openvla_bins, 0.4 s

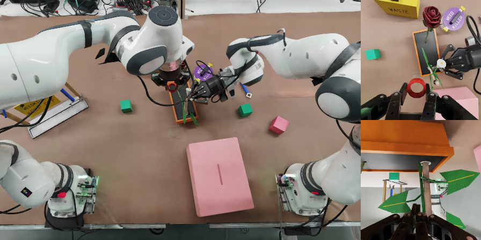R 30 -91 967, -88 45 17, 38 87 -31, 0. L -31 -128 827, 2 33 94, 100 -4 -1, 37. Camera 1045, 0 -34 -94

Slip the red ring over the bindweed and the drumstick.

128 128 128 128 128 128 0 154 145 123 128 123 111 1
